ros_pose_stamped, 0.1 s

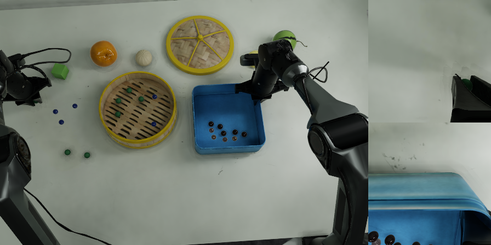R 423 -196 26, -8 0 -100, -2 -100 1, 3. L 462 450 39, 7 2 -100, 31 -95 0, 15. Camera 56 34 855, 35 -1 -94, -7 -100 -1
right_pose: {position: {x: 0.4229, y: -0.1957, z: 0.0256}, orientation: {x: 0.999, y: -0.009, z: -0.041, w: 0.002}}
right_gripper: {position: 0.0028}
left_pose: {position: {x: 0.4622, y: 0.4500, z: 0.0385}, orientation: {x: -0.987, y: -0.158, z: -0.035, w: 0.004}}
left_gripper: {position: 0.0151}

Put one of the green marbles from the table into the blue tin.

right_pose: {position: {x: 0.4229, y: -0.1957, z: 0.0256}, orientation: {x: 0.999, y: -0.008, z: -0.041, w: 0.003}}
right_gripper: {position: 0.0000}
left_pose: {position: {x: 0.4631, y: 0.4508, z: 0.0532}, orientation: {x: -0.986, y: -0.159, z: -0.041, w: 0.006}}
left_gripper: {position: 0.0088}
